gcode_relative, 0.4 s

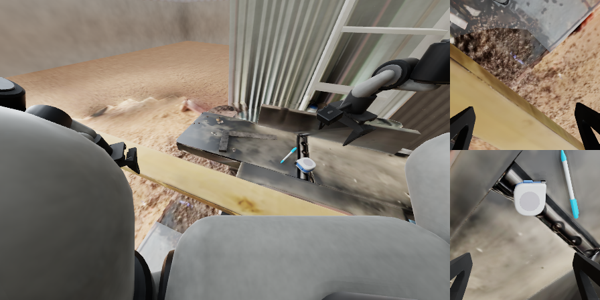R 410 -297 194, -1 0 -100, 93 37 -1, 89. L 280 369 144, -1 0 -100, -41 91 0, 89. Base. Camera 65 61 476, 69 0 -72, 0 -100 0

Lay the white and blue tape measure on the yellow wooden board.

T1 G91 G1 X3.0 Y-1.9 Z-9.7 A-0.4 B-0.6 C0.0 S89.3
M100 (base) 0.9 -0.1 0.0
